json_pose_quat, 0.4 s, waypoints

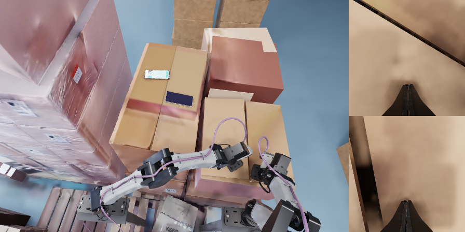R 205 -378 32, 41 -3 -91, -23 -97 -7, 0. L 254 -277 42, 29 -52 -81, -86 -50 1, 0. Camera -83 3 966, 52 3 -86, 8 -100 1
{"right": {"position": [0.205, -0.378, 0.032], "rotation": [0.010, -0.970, 0.120, -0.211], "gripper": 0.000}, "left": {"position": [0.254, -0.277, 0.042], "rotation": [0.159, 0.825, -0.472, 0.269], "gripper": 0.000}}

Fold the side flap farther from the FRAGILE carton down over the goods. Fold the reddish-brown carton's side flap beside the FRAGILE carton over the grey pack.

{"right": {"position": [0.198, -0.388, 0.024], "rotation": [-0.024, -0.973, 0.133, -0.187]}, "left": {"position": [0.254, -0.251, 0.047], "rotation": [0.138, 0.837, -0.464, 0.254], "gripper": 0.013}}
